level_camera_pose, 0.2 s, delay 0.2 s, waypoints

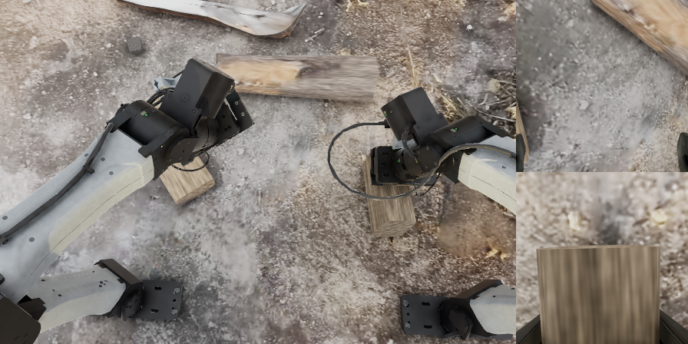R 258 692 249, -1 98 20, 100 1 -1, 60. L -72 610 308, 18 85 49, 85 -39 36, 98. Camera 768, 0 94 34, 100 0 0
R564673312499598520600501499060 L482653327518585549585461536098

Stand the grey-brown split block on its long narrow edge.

R567674315504597525600497495020 L472660323506590542587475543098
